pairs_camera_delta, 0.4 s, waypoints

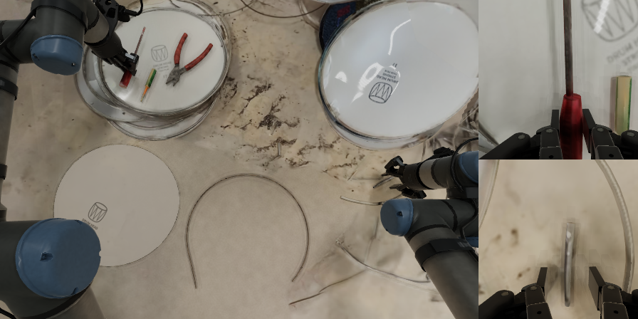R 495 68 756, 1 17 99, 47 87 -15, 42. L -345 -280 721, 1 17 99, 96 27 -6, 23. Camera 794, -1 -17 -99

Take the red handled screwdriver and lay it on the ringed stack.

R: position x=+1 y=+1 z=+3 rotation rx=+0.0 ry=+0.1 rz=+0.6 grip=-15 | L: position x=+0 y=+1 z=+4 rotation rx=-0.1 ry=-0.1 rz=+0.0 grip=-23
